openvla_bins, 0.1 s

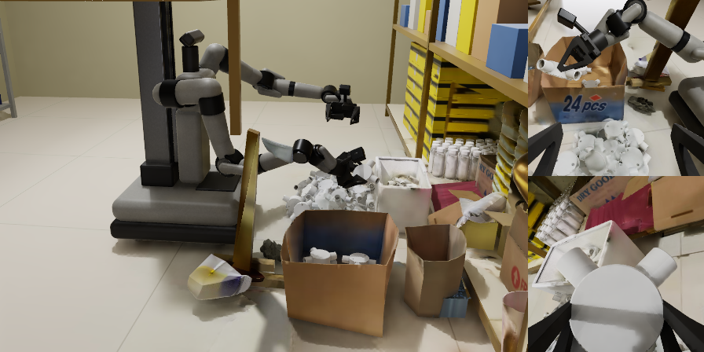R 337 -8 1717, 86 19 48, 9 85 -52, 63. L 292 -215 1938, -32 57 -75, -94 -15 29, 88. Camera 885, 0 -94 -34

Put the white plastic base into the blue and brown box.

127 135 122 121 133 135 65 128 128 129 128 128 128 255
